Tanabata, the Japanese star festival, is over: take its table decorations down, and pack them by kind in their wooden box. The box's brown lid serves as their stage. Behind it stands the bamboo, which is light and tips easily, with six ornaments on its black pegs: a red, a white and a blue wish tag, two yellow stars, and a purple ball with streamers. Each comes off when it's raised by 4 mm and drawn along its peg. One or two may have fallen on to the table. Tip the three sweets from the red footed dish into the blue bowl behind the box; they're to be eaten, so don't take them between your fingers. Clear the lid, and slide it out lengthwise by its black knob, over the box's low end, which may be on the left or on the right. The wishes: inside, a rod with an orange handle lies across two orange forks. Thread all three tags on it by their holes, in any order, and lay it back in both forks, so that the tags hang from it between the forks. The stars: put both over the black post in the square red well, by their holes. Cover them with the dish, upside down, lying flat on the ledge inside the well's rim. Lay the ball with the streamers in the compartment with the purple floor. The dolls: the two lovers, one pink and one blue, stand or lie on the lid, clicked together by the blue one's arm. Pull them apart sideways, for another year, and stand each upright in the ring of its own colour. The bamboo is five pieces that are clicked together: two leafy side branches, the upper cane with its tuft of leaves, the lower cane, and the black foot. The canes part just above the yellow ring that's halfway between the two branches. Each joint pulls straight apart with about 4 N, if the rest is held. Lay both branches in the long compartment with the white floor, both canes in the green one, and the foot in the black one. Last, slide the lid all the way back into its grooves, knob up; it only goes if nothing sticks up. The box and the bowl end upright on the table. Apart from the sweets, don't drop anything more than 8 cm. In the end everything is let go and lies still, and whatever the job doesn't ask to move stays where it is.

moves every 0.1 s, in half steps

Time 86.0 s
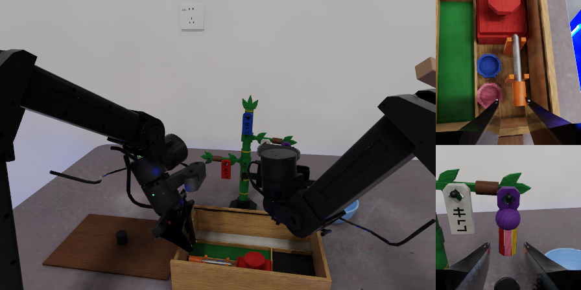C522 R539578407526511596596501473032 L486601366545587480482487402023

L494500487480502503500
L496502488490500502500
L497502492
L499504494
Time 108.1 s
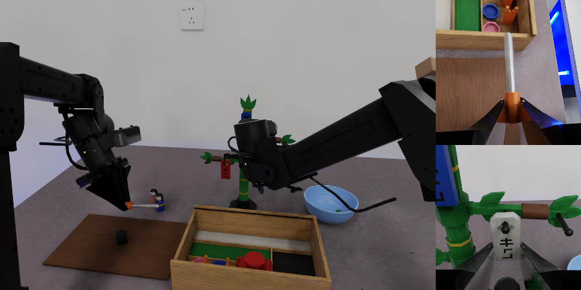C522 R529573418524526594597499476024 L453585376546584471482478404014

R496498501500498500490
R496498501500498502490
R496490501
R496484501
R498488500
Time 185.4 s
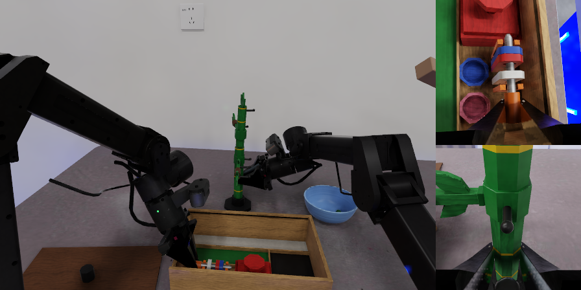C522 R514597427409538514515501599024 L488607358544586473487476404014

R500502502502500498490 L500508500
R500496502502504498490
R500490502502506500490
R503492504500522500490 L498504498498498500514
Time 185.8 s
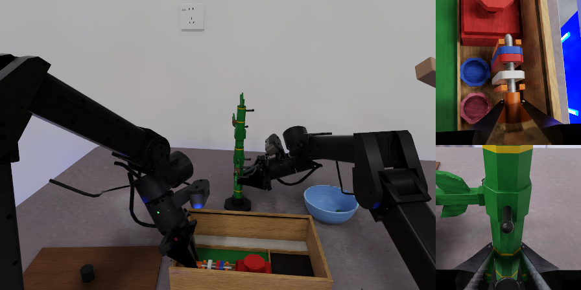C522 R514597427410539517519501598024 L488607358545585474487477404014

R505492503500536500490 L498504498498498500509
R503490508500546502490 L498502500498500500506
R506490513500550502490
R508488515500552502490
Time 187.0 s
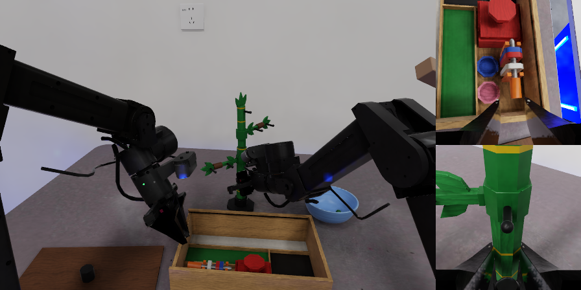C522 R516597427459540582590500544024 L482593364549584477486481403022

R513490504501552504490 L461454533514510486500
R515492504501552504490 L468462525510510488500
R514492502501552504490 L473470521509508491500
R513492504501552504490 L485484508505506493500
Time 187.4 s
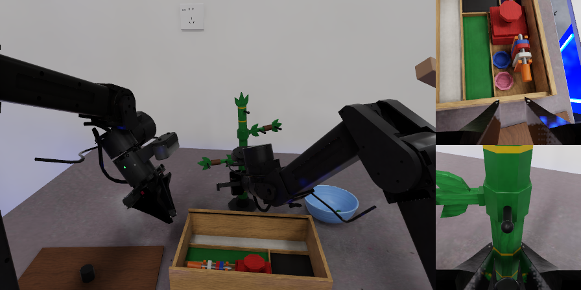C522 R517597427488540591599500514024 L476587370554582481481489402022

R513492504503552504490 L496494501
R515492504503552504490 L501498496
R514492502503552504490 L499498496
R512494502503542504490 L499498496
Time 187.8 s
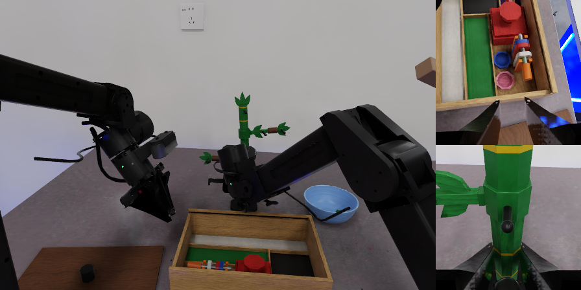C522 R518597427513540591599499486024 L476586370554582481480490402022

R510496500503532504490
R509500503503518504490
R506504501502508502490
R505504503
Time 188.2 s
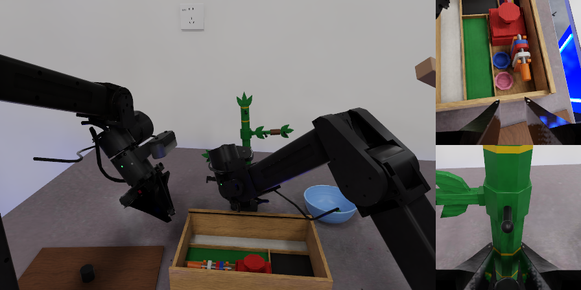C522 R519597427525539589596500473024 L476586369555582481480490403022

R503502504
R503502504
R502504502
R502502502
R502502502
R502502502
R502502502
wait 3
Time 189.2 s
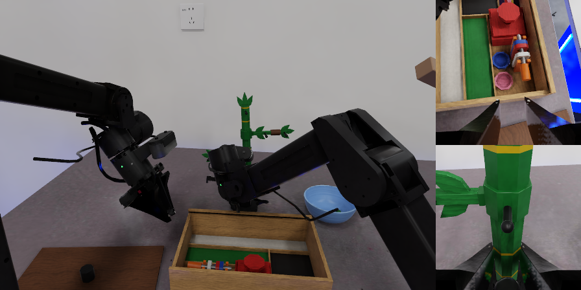C522 R519597427525539589596500472024 L476586369555582481480490403022

R502502502500500500514
R500500502500500500514
R500498500500500500510
R494492499
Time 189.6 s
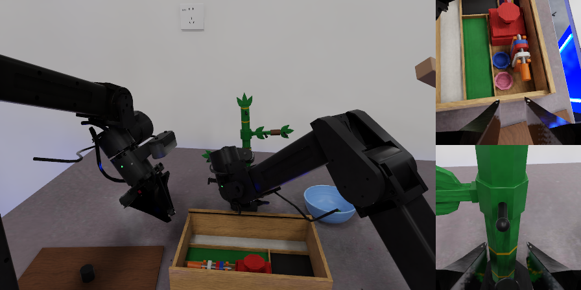C522 R520598428526540588596500472036 L476586369555582481480490403022

R489486484
R487480468
R488468449503500504500 L513506528508490501510
R494462440503502506500 L525514555516482499510
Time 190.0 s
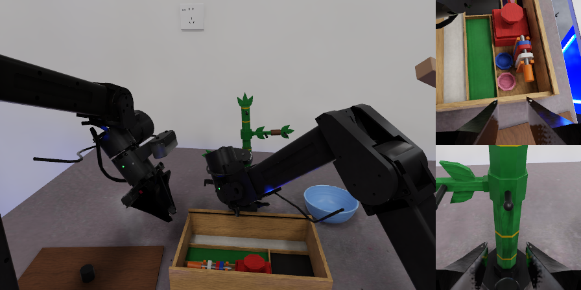C522 R517595421524540588596501473036 L477586372556582484483493402028

R532446436508504523489 L548514594530466495506
R568436434512506539489 L560512620537452492500
R587430437521508555493 L572486632539444479500
R587436437524506563500 L576466634538440470500
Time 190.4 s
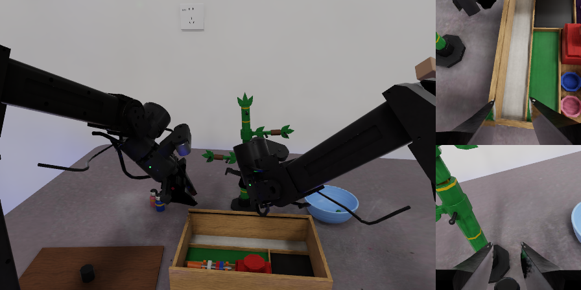C522 R530585407518538591592526471026 L489587391562577517510514402032

R567444453523502567500 L576442621533442456500
R554444473523502569500 L574426610532446448500
R541444491526500571500 L569408590527452439500
R535444501526498571500 L563398575524456433500
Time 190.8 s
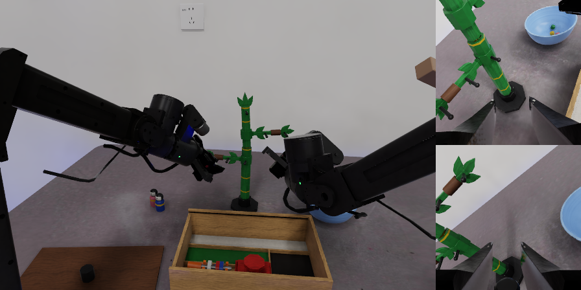C522 R542576402505530595571566475026 L502574408572549549544522413032

R526438508526494571500 L553400566519464428500
R520434511526492571500 L549406563517468426500
R501440532525488567500 L538426557514476433500
R484448551525488565500 L528440548511482442500
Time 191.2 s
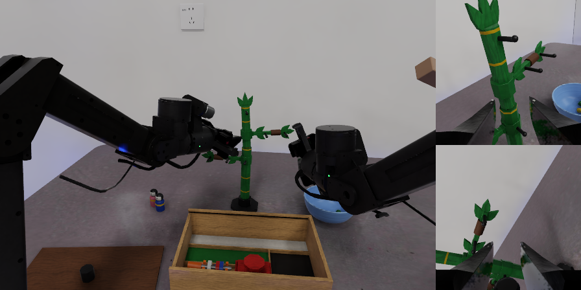C522 R545566407492514599535593489026 L512561418576513564564507423032

R467462562521486555500 L516458534509488454500
R464470563520488547500 L508464523506490465500
R472480551514490534500 L502474514505494479500
R478486538510492525500 L500486510502494489500
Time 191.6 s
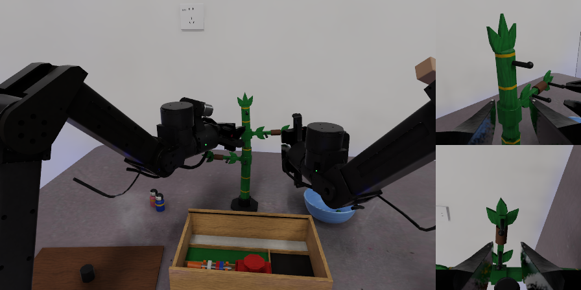C522 R539563418483502599508600500026 L514557421575498566566498425032

R489488518508496513500 L499492508501494494500
R497492505505498505500 L499494506501494496500
R500490500 L497494507501496496500
R500494500 L497494507
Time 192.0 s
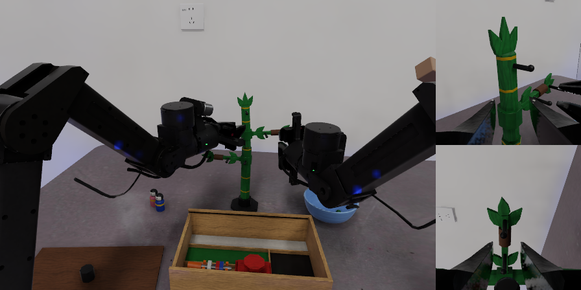C522 R539563420482499598504600502026 L514557422574497567567497426032

R500494500 L497496507
R500494500 L499498504
R500494500
R500496500
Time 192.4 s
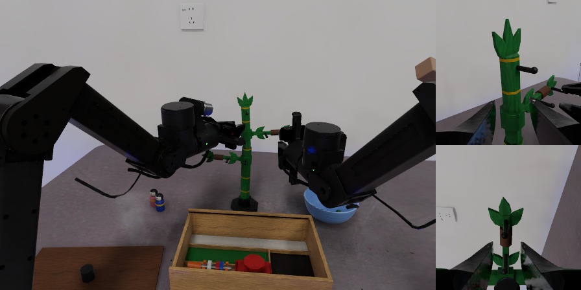C522 R539563420482499598504600502026 L514556422573496568568497427032

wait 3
R497498519500498500500 L514500514500494500500
R494498539500494500500 L528498526498488500500
R492506540498494498500 L528502524498492502500
R493514530496496499500 L521504519
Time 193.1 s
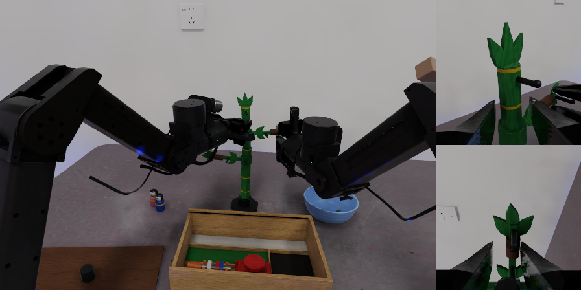C522 R538561426480497598504600504026 L518555426570496571571496430032

R494510515496498499481 L510506513498498502478
R497510507496500499481 L505506503498498502478
R498508502498500498491 L502504500498500502488
R500508502498500500493 L502504500498500502491
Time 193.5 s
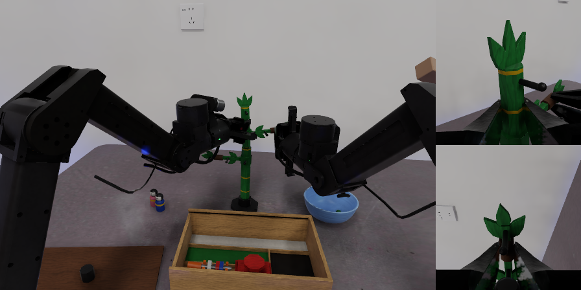C522 R537561427479498598504600503014 L519556428569496572572496431020

R500508502498500500493 L502504498500500502491
R498508502498500500493 L502504498500502502491
R506506499498502500490 L502504498500500502490
R514504498498504500490 L502504498
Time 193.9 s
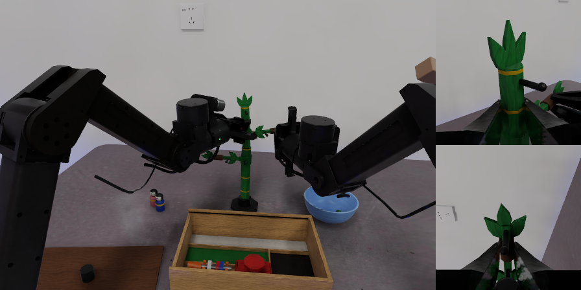C522 R538562427479498598504600503013 L519556428569497572572496431020

R520504497498506500490 L502504498500496502490
R524500496500506500490
R528500496500508500490 L498504500498494500490
R532498495500510500490 L496504503498494500490
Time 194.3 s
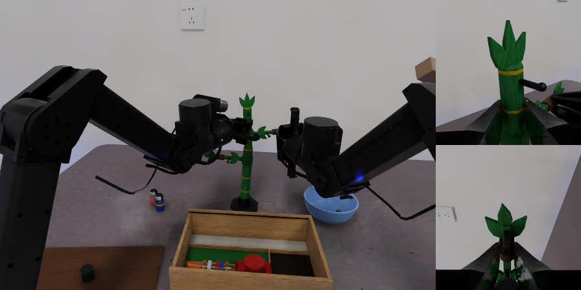C522 R539562426479498598504600502013 L520555427569496573572497431020

R536498496500512500490 L493504505498492500490
R538498498500512500490 L491504508498492500490
R545498501500512500490 L487504510496492501490
R551498502500512500490 L491504508496494503490
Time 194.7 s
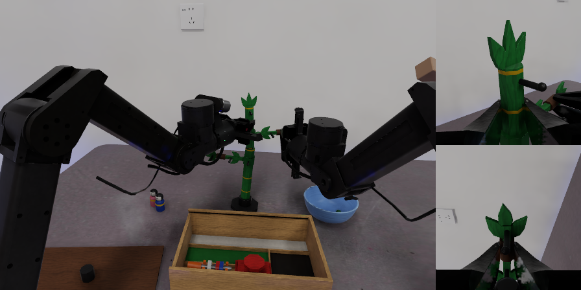C522 R543562426482499598504600502013 L520555427567497574574497433020

R548498506500508500490 L493504505498498500490
R523494504500496500490 L502502500500506500490
R511494504500490500490 L505502495500510500490
R511494504500490500490 L506502497500510500490
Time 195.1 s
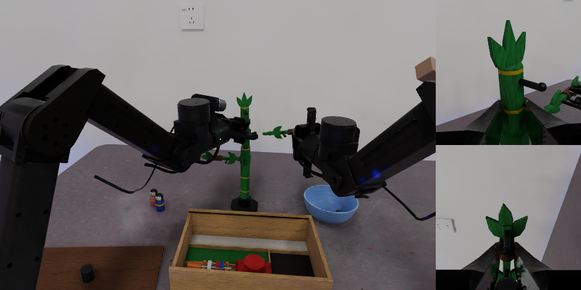C522 R549562427482499598505600502013 L518556428567497574574497433020

R506494501500492500490 L506502497500508500490
L506502497
R498496498 L504502497
R500494500 L504502499
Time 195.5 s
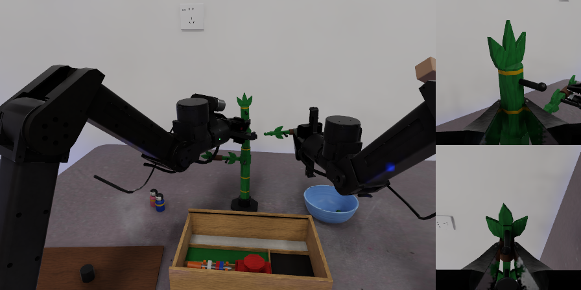C522 R550562427479500598505600501013 L518556428569497573573497431020

R500494500 L504502499
R500496500
hold
hold
R499510482486500504490
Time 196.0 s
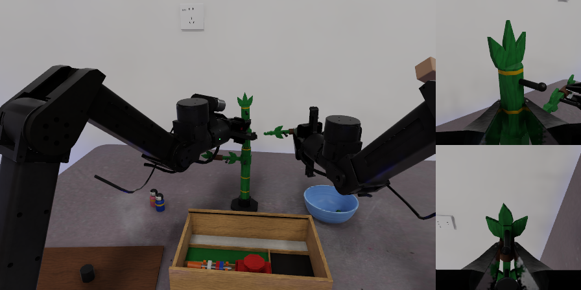C522 R550562427479501598504600500013 L519556428569497572572497431020

R497524466471498507490
R486554450449498512490
R474580439434496515490
R462598437425500512490
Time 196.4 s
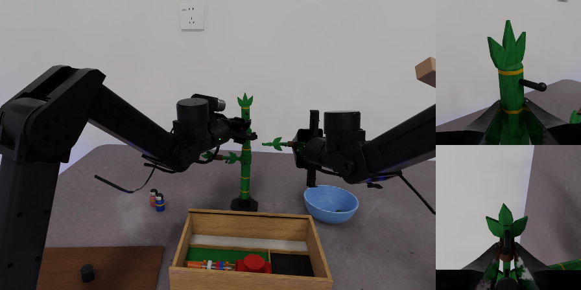C522 R546570418476528593497595470013 L519556428569497572572497431020

R456602438421502511490
R458596426420506507490
R466588412421510503490
R477574392422516494490
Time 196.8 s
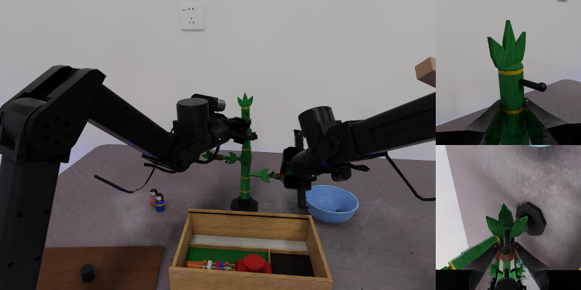C522 R538583406475564573493574433013 L519556428569497572572497431020

R485562379423516490490
R499552383431516485490
R509546391441516483490
R514558437463512486490
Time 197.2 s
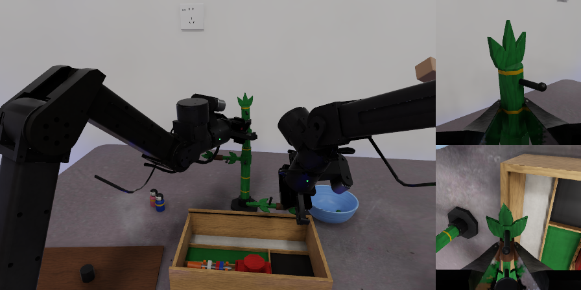C522 R535592385484590540490538408013 L519556428569497572572497431020

R515576477480508491490
R515582504493504493490
R512576512
R510560511
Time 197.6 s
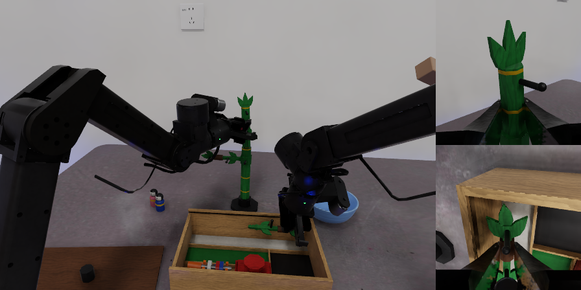C522 R537606385487593535488533406013 L519556428569497572572497431020

R509548507
R507540503
R506540499
R506528497
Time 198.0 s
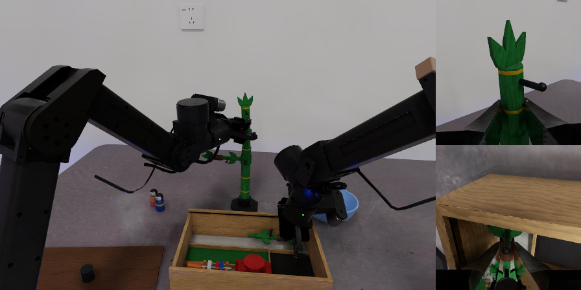C522 R537612385487593535488534407013 L519556428569497572572497431020

R506516497
R506510497499502496514
R507510495497502496506
R507510495
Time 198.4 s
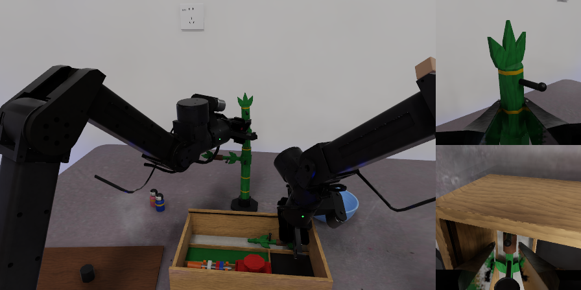C522 R537612386487592536488534407021 L519556428569497572572497431020

R507510493
R507508495
R505506495
R504504497
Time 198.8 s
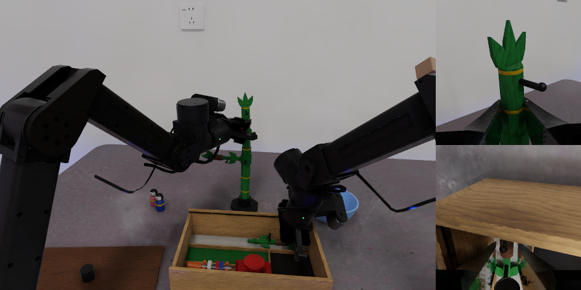C522 R537613385488593535488534407019 L519556428569497572572497431020

R503486493
R504468487
R502446489
R501434496
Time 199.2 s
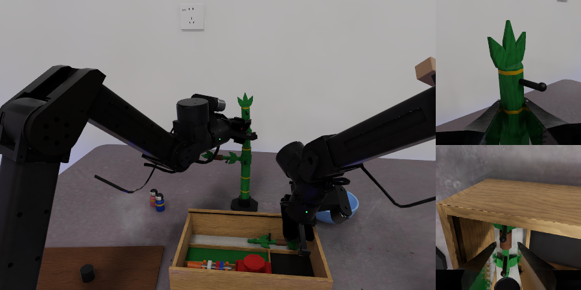C522 R538607383489593534488533406019 L519556428569497572572497431020

R500444498
R500456498
R500476498
R500486498
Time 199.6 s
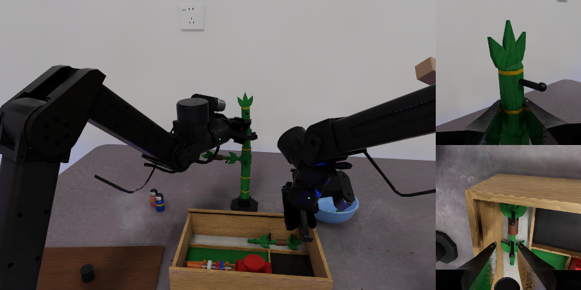C522 R538601383489593534488533406019 L519556428569497572572497431020

R498492500
R498492500
R498492502
R498492502
R498494502
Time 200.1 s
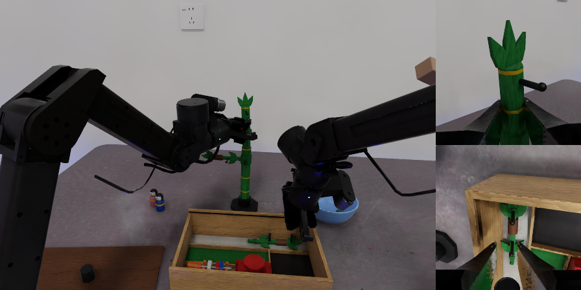C522 R538601383489593534488533406019 L519556428569497572572497431020

R498496502
hold
hold
hold
R499478496508486497516
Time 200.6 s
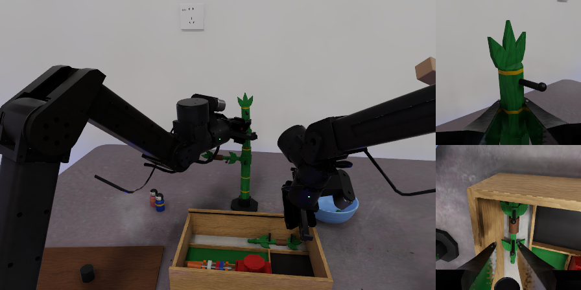C522 R538600383489593535489534407023 L519556428569497572572497431020

R498460490513474494516
R497440482522456486509
R498436478527446479500
R496448488533440476500
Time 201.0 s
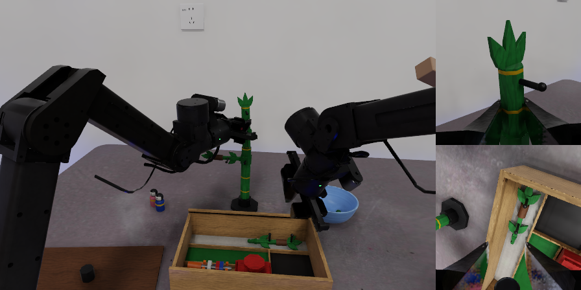C522 R537588380485588545516547413034 L519556428569497572572497431020

R494464503537438476500
R491488520541438475500
R487498532543440477500
R486502537546442474500
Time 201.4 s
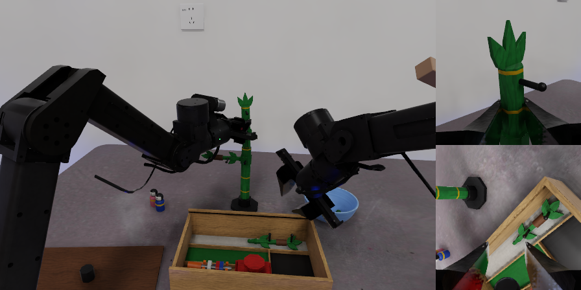C522 R536586383478579558553559439034 L519556428569497572572497431020

R486496537548442474500
R487490534552446471500
R491488532554448469500
R491490530555450467500
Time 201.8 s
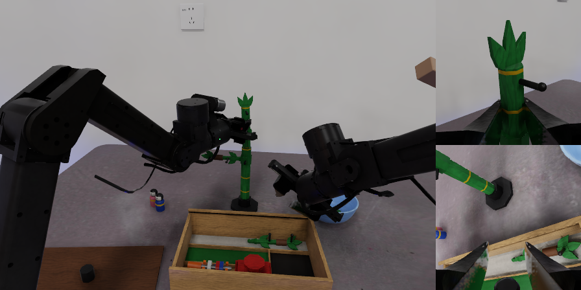C522 R535587388470565570578559479034 L519556428569497572572497431020

R489490532555450467500
R485498533558450470500
R483506535558450472500
R479504544560454472500
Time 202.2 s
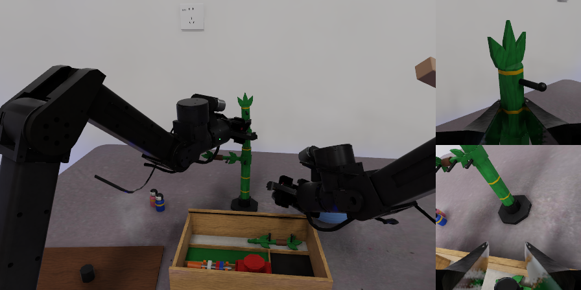C522 R533590393459547578588542521034 L519556428569497572572497431020

R474498553562456470500
R464494579558464468500
R456492604552472469500
R457494600541482477500
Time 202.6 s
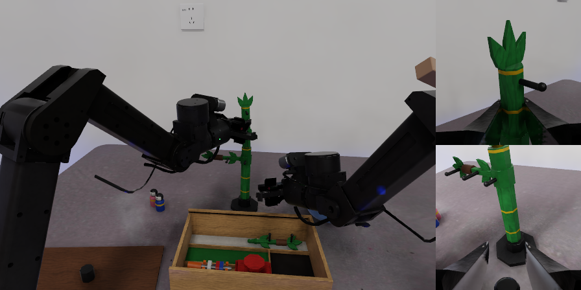C522 R527591410451531581587514547034 L519556428569497572572497431020

R462502581530488483500
R469506558518492487500
R476508542515494490500
R487506520507496495500
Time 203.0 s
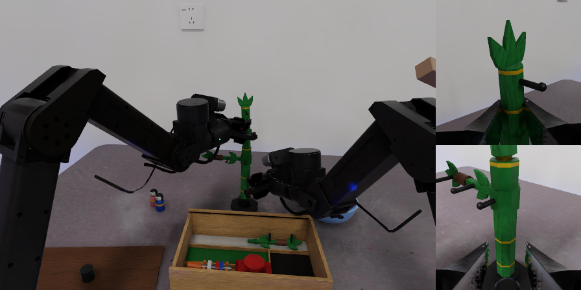C522 R522592421450526582586501552034 L519556428569497572572497431020

R495506505
R496502499
R496504499
R496502499
R496502499
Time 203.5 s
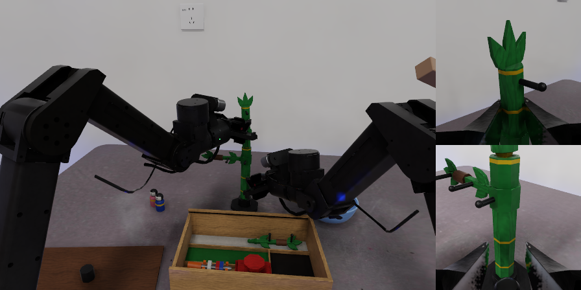C522 R522593421450525583585501552034 L519556428569497572572497431020

hold
hold
hold
hold
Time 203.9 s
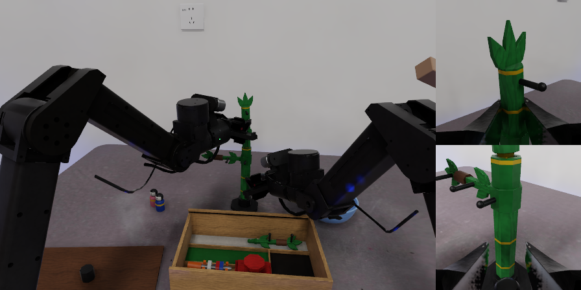C522 R522593421449525582585501552034 L519556428569497572572497431020

R490506514
R478512530
R478512530
R487510522
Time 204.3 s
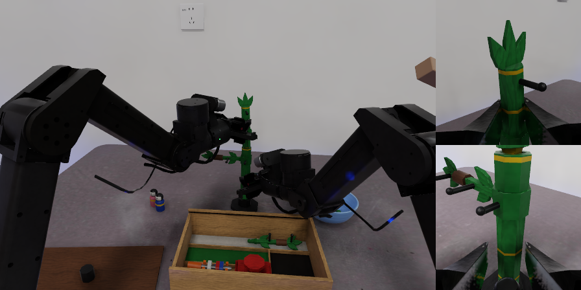C522 R518594425448524582584500554034 L519556428569497572572497431020

R496504513498502500478
R501502506498502500478
R500502502498500500488
R498502502498500500490
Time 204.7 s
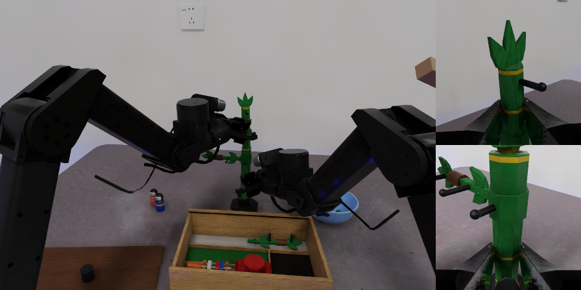C522 R518594427449525582585500553024 L519556428569497572572497431020

R500502502498500500490
R500502500498500500490
R500498500 L500488498
R502494498496502501490 L500476498502500498490
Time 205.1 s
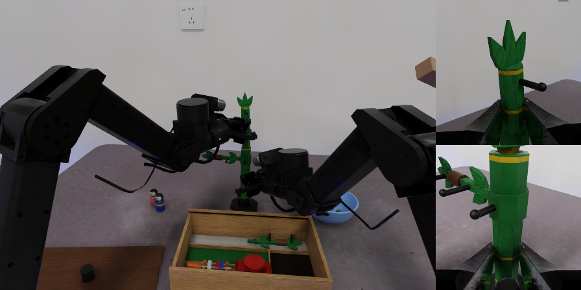C522 R518594427449525582585500553024 L519556428569497572572497431020

R502492498 L500466498
R502488498494502499490 L499456496505500495490
R502484498 L499446496507502495490
R504482499 L499432496509502492490
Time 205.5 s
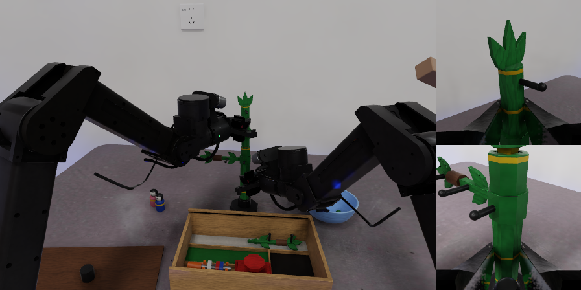C522 R518594426448529581585501553024 L519555428569502573573496431020

R503484504 L499428494509502492490
R503484506505502503490 L499422494511502492490
R505490505507502503490 L501420492511502490490
R507492505504504501490 L501418492513504490490
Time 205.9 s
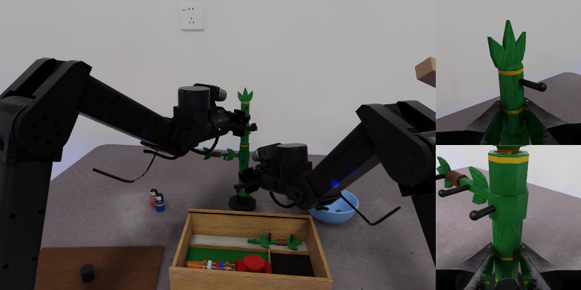C522 R517591426447525581584501555024 L518553428568505573573496432020

R509498505 L501426492513502490490
R511506502 L501432492515502490490
R511506504 L503432491516502487490
R511506504 L503432491516504487490
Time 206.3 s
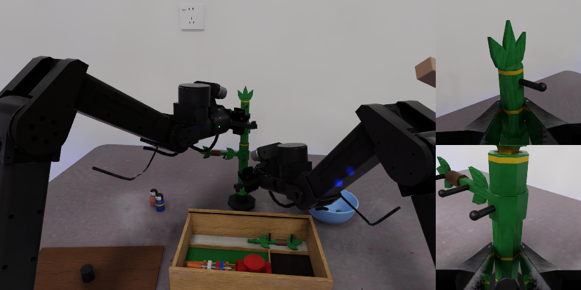C522 R516591426447525581584501555024 L518552428568507573573496432020

R511504502 L503430491516504487490
R509504503 L503430491516504487490
R509508503 L503436491516502487490
R508514501 L501446494515502490490
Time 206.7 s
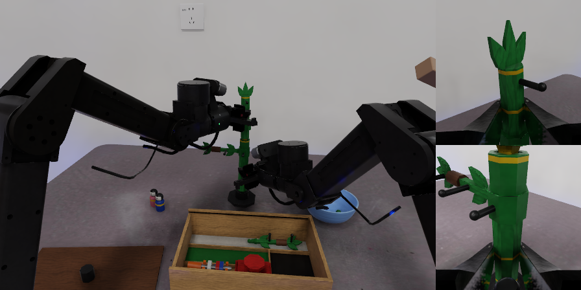C522 R517588427447521582584500554024 L518549428569504573573496431020

R506520499494502499490 L501456496513502492490
R506526497491502497490 L501464496509502492490
R505532495489502498490 L499470496507502493490
R505536493487500496490 L500476498505500495490
